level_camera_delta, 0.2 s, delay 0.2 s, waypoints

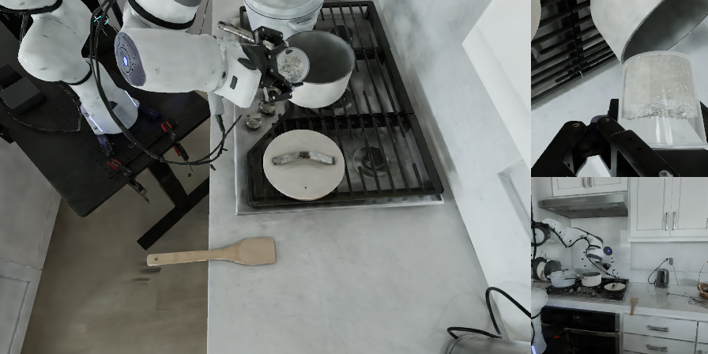R 64 453 490, 73 49 48, -16 -56 81, 62. Camera 705, 0 89 46, 100 0 0

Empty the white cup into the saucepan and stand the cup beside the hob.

R515494540514506504460
